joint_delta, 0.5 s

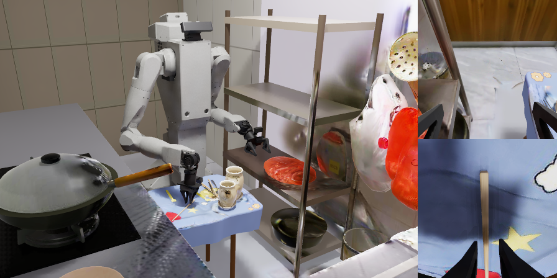R joints -2 -22 23 98 80 11 88, 471 -209 29, 11 -14 -98, 81 59 0, 21. L joints -32 5 2 -125 4 26 0, 435 245 187, 92 -1 -40, -1 -100 -1, 89. Camera 1936 -859 938, -83 43 -34, 46 89 0

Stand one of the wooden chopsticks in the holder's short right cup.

R494492520472501487474501 L498500500502500497500499
